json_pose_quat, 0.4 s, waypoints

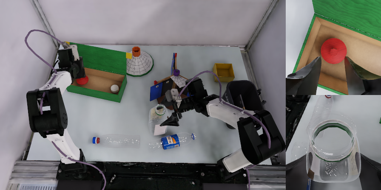R 220 -35 136, -19 94 -28, 98 20 0, 77. L 470 377 109, 73 11 -67, 15 -99 -1, 37. Camera -180 27 983, 51 2 -86, 2 -100 -1
{"right": {"position": [0.220, -0.035, 0.136], "rotation": [0.465, -0.505, -0.619, -0.381], "gripper": 0.077}, "left": {"position": [0.470, 0.377, 0.109], "rotation": [0.033, -0.911, -0.066, -0.405], "gripper": 0.037}}

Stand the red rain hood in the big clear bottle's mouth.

{"right": {"gripper": 0.038}, "left": {"position": [0.484, 0.377, 0.063], "rotation": [0.030, -0.911, -0.063, -0.406], "gripper": 0.036}}
